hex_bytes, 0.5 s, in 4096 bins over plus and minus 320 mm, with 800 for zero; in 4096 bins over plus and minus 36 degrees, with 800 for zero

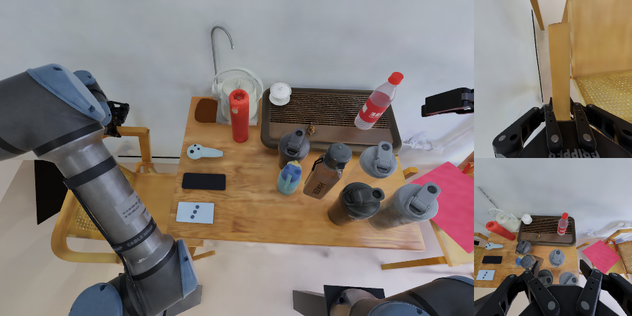R 368 347 271, 3 88 47, 100 -2 -3, 87. L -563 853 590, -8 100 0, -8 -1 -100, 35. Camera 769, -3 88 46, 100 4 0

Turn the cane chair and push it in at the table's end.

80080080080080080000685679C7FE7F8811865FFF
